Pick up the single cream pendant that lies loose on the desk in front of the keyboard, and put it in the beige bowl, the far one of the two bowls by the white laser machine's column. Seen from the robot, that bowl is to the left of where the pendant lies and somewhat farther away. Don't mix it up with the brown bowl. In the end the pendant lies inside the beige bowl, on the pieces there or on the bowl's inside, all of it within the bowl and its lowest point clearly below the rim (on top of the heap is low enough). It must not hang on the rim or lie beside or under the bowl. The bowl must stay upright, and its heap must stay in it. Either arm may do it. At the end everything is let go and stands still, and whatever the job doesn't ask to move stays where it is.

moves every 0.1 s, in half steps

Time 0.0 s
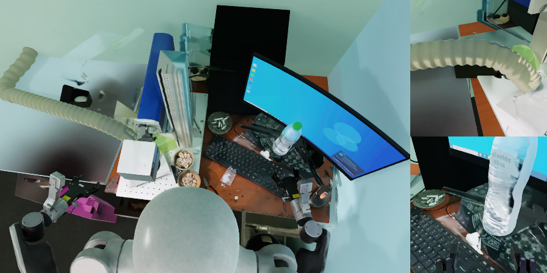C569 R582770320480527594598500521070e570745182 L390773306535560572591498458069e402732188

R484506492494492494500
R467514485487484487500
R452518480482478484500
R447520476479474480500
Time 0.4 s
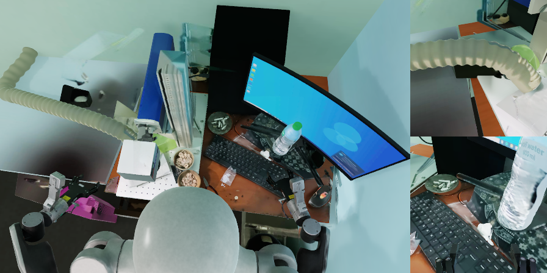C569 R575773317472538588595494532070e575742181 L390773306535560572591498458069e402732188

R445520476480472479500
R447522476480474479500
R449522477477474480500
R451522477477472480500
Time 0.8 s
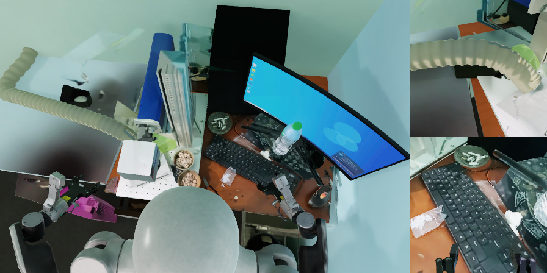C569 R565778312464556574585487551070e586737183 L390773306535560572591498458069e402732188

R454520481480472479500
R453520482480472479500
R455518483479472480500
R459518484481472481500
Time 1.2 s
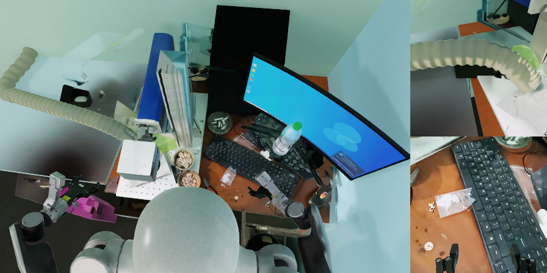C569 R556783308461571558574486566070e597734191 L390773306535560572591498458069e402732188

R463518486482472479500
R465520486480472479500
R468518489482472479500
R471518493482472477500
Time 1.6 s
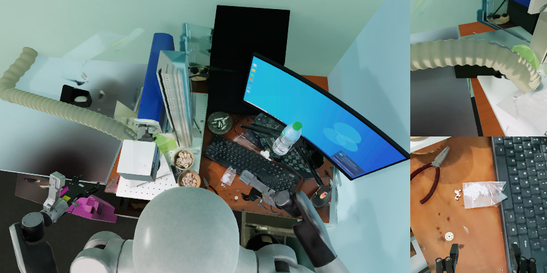C569 R548788304462584538557488581070e610730207 L390773306535560572591498458069e402732188

R477520494482472477500
R481514500485474480500
R489506507492486487500
R491504508493488489500
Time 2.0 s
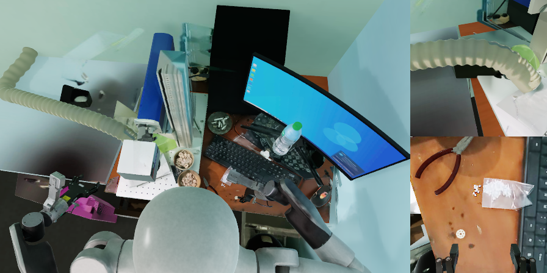C569 R544793301470593520540493591070e614728227 L390773306535560572591498458069e402732188

R489508501490486491500
R491506503492488491500
R492506504492490491500
R494504504496494494500
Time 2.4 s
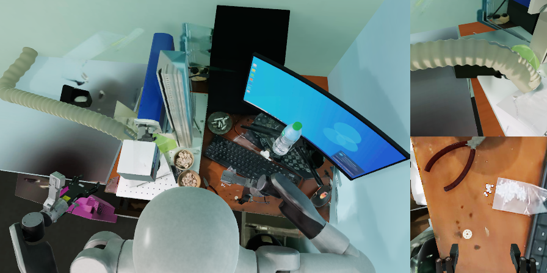C569 R542795300474596511533498595070e614729235 L390773306535560572591498458069e402732188

R494502504497494495500
R494508498492490491500
R494508500492490491500
R496502507499494497500
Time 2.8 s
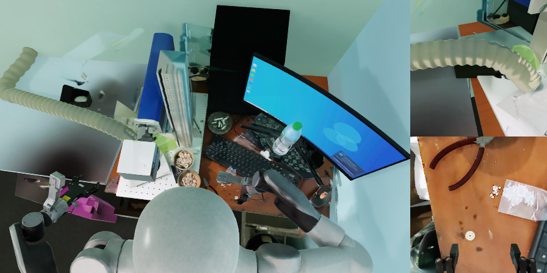C569 R541796299478597506526500597070e613730242 L390773306535560572591498458069e402732188

R498500506e503490511
Re504490508
R505498504
R503500503
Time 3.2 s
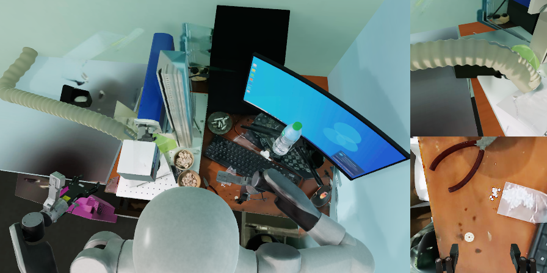C569 R540796300478597506525500597070e613728243 L390773306535560572591498458069e402732188

hold
hold
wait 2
R491506489500502500460
R483512475500500500460
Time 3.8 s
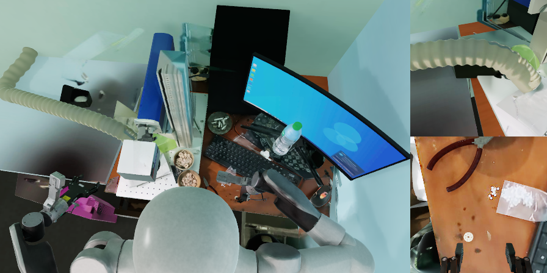C569 R540797299478597506527500596048e613729242 L390773306535560572591498458069e402732188

R476522469498498499467
R481528475498500499486
R486526485499500502495
R492524491
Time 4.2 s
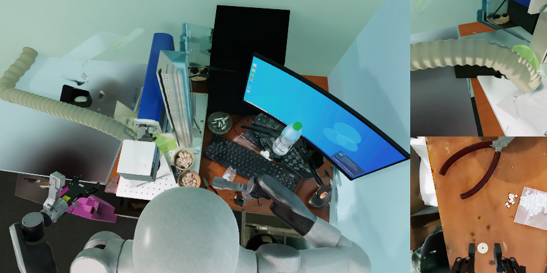C569 R537802295478597506526500596025e612732241 L390773306535560572591498458069e402732188

R497520495
R499516497
R498512499
R498510499
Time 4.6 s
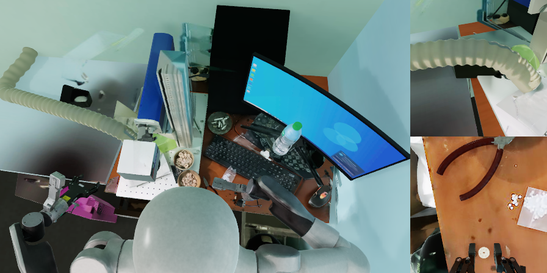C569 R537804295478597506527500596025e611733240 L390773306535560572591498458069e402732188

R498506499500498500492
R499508497500500500493
R499506496498500499487
R498506493498500499490
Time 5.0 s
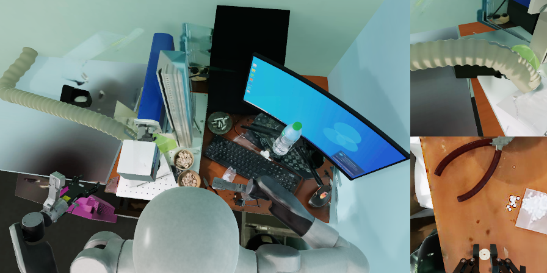C569 R537805296478597507526499596014e611733240 L390773306535560572591498458069e402732188

R500504494498500499495
R500504494498500499495
R497504495498500499495
R497504495498500499504
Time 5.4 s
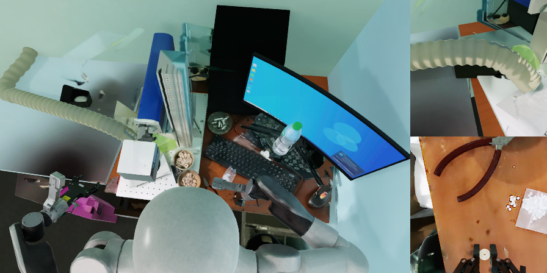C569 R537805296479597507527499596013e611733240 L390773306535560572591498458069e402732188

R500492494
R500480494497498501490
R494458500
R492444506502500501504
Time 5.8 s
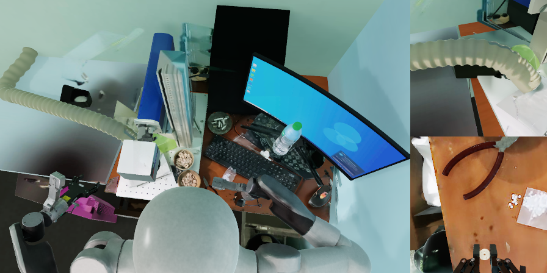C569 R536800294479598505526501596013e612732242 L390773306535560572591498458069e402732188

R492462506
R497488503502500501490
hold
R498498499500500500504
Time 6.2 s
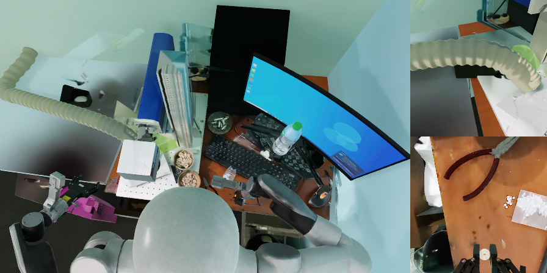C569 R536797295479597506527500596013e612731243 L390773306535560572591498458069e402732188

R482488509502502507500
R466478520505502516490
R451474532508504520490
R448474538508506521504
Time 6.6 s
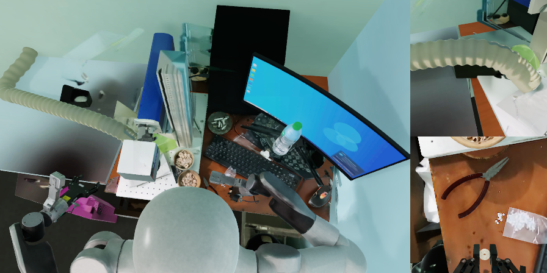C569 R529792300468594510529499596013e609734243 L390773306535560572591498458069e402732188

R443472538506506521500
R445476539506504519490
R442478542506504519490
R442480542505504516504
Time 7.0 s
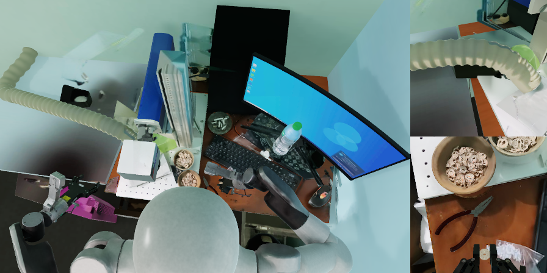C569 R517788308456589515532499595013e603742245 L390773306535560572591498458069e402732188

R439480543505504516500
R441482544506504515490
R441484544506504515490
R439488543506504515504
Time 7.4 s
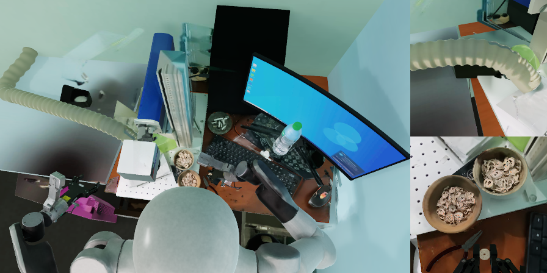C569 R506784317448583520535499594013e595748250 L390773306535560572591498458069e402732188

R438492543506502515500
R438492541506502515490
R438498541504504512490
R438502541504504512504
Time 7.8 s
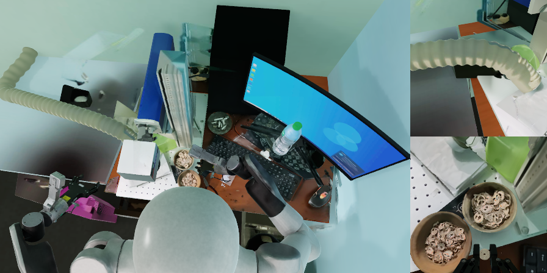C569 R493784326441577524537499593013e585754254 L390773306535560572591498458069e402732188

R442504536503502511500
R463504522502500507490
R471506518503500505490
R471512518503502505504
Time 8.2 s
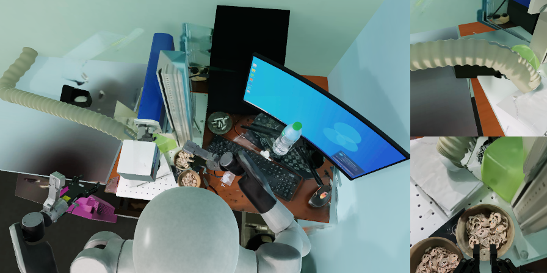C569 R485785331437573526538500592013e578756256 L390773306535560572591498458069e402732188

R472512516503502505500
R477510511501500504490
R480508508
R487506506499500502504
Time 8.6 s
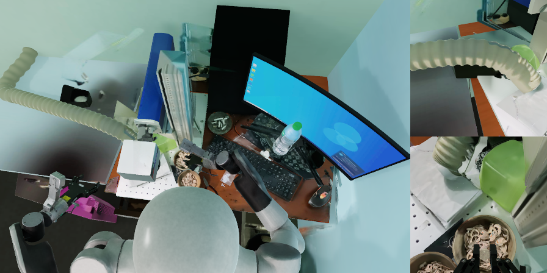C569 R481787333435571527538500592013e574758257 L390773306535560572591498458069e402732188

R490504505501502503500
R490508505501502503490
R489510503
R490510505501500503504
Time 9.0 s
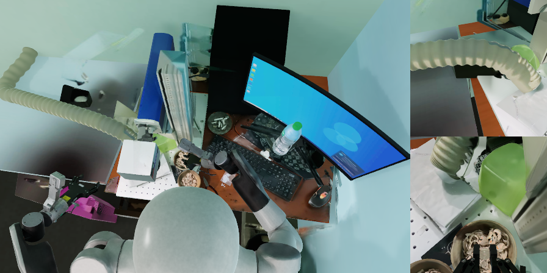C569 R479788334434570528539500592013e573758256 L390773306535560572591498458069e402732188

R491508503
R496506501500500500490
hold
R500502500500500500504
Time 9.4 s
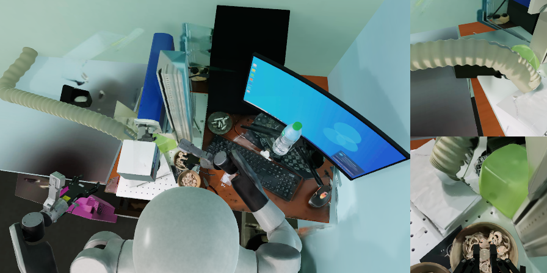C569 R478789334434570528539500592013e572759256 L390773306535560572591498458069e402732188

R499500502
R499500502500500500490
hold
R500500500500500500504
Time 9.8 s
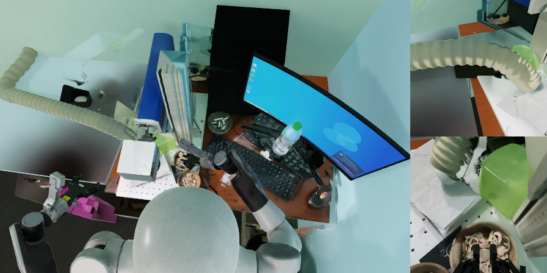C569 R478789334434570528539500592013e572759256 L390773306535560572591498458069e402732188

R497508501
R496518501500500500490
R496518499
R499512497500500500504
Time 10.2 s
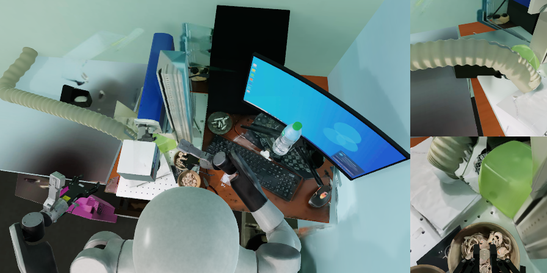C569 R478791335434569528539500592013e571759256 L390773306535560572591498458069e402732188

R500506500500500500515
R501504498498500499515
R501502498500500500510
hold
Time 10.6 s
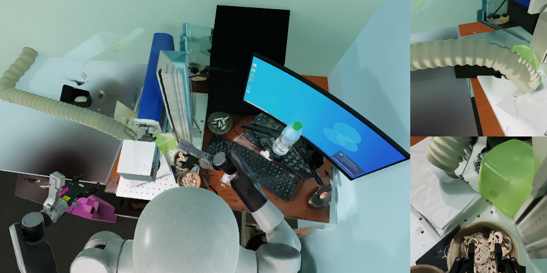C569 R478792335434570528539500592027e571759256 L390773306535560572591498458069e402732188

hold
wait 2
R508484496
R515470494
R537452485
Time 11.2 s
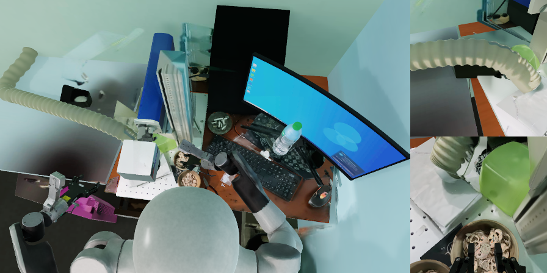C569 R480788333434570528539500592027e574758255 L390773306535560572591498458069e402732188

R556438478
R557450481
R548464482
R525484487
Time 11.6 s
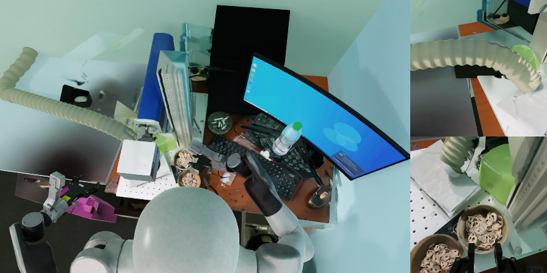C569 R490779330434569528539500592027e582756253 L390773306535560572591498458069e402732188

R508496496
hold
hold
hold
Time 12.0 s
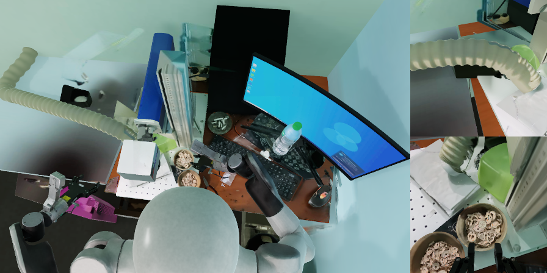C569 R491778330434569529539499592027e582756252 L390773306535560572591498458069e402732188

hold
hold
hold
hold
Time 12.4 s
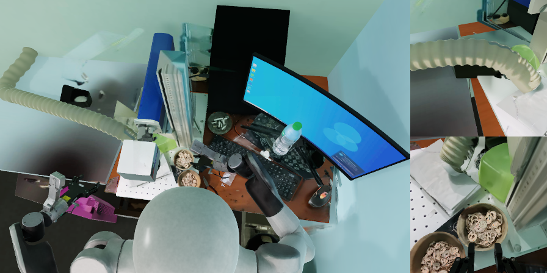C569 R491778329434569528539500592027e582756252 L390773306535560572591498458069e402732188

hold
hold
hold
hold
